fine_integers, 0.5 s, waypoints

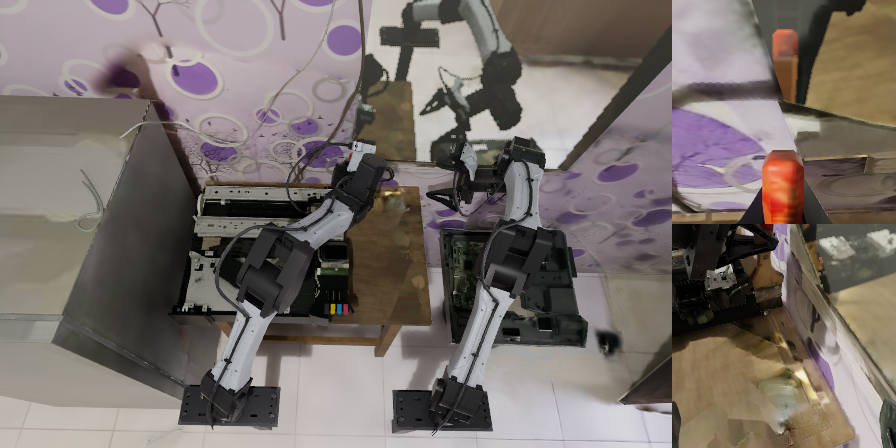R 510 -236 160, 29 86 -42, 94 -33 -2, 98. L 567 -19 138, 89 12 -43, 2 -97 -23, 10. Camera -88 22 994, 49 -1 -87, 2 -100 2
51037,-23593,15969,-18181,-12754,-11423,9764,56729,-1923,13793,-24902,1528,-15406,1011

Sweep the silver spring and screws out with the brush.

51041,-23596,15964,-18193,-12735,-11415,9820,56687,-4763,13801,-25383,1711,-15641,0
